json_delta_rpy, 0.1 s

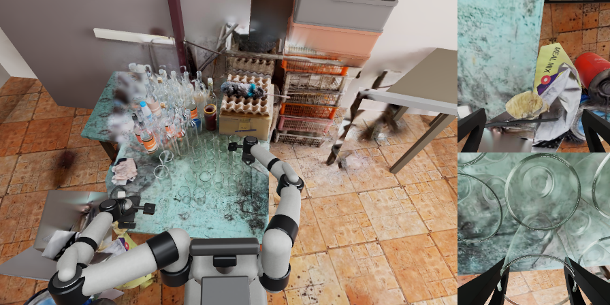R 563 -139 128, 0 0 -100, 97 -23 0, 51. L 241 384 197, 1 -1 -100, -100 2 -1, 89. Camera -185 5 1291, 56 -3 -83, -4 -100 1

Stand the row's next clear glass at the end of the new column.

{"right": {"grip": 0.52}}
